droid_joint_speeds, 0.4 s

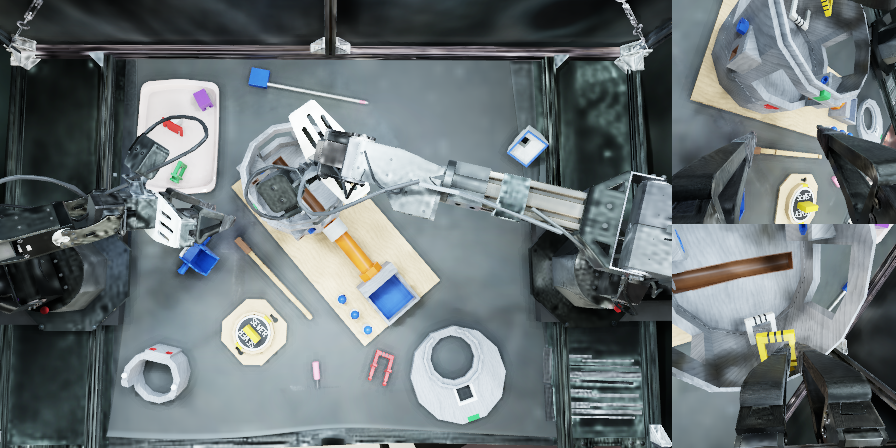R joints -17 21 -10 -14 61 -47, 197 20 158, 30 24 -92, 76 53 38, 3. L joints 24 -33 61 -29 16 -20, 93 178 150, 16 -73 -67, -42 -67 62, 53. Camera 7 6 846, 10 -2 -99, 0 -100 2

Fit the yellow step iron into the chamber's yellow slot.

[-0.08, 0.23, -0.42, 0.23, 0.46, -0.22, 1.00, 0.00, 0.00, 0.00, 0.00, 0.00, 0.00, 0.15]
